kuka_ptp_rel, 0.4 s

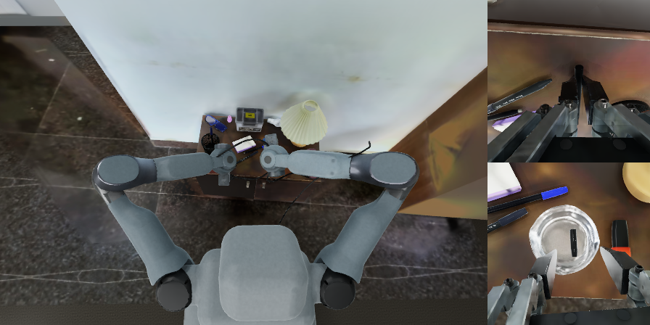R joints -120 -62 83 111 166 -12 62, 503 -114 70, 42 -13 -90, 6 -98 17, 50. L joints 126 59 -81 -109 15 -9 55, 497 102 12, 35 0 -94, 0 100 0, 7. Camera 18 37 1114, 41 -1 -91, -1 -100 1

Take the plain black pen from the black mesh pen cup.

R: PTP_REL {A1 -8.51, A2 0.86, A3 1.92, A4 -1.89, A5 -6.24, A6 1.72, A7 1.07}
R: GRIP(20.3)
L: PTP_REL {A1 0.29, A2 0.24, A3 0.24, A4 0.38, A5 1.39, A6 1.09, A7 -0.46}
L: GRIP(23.8)
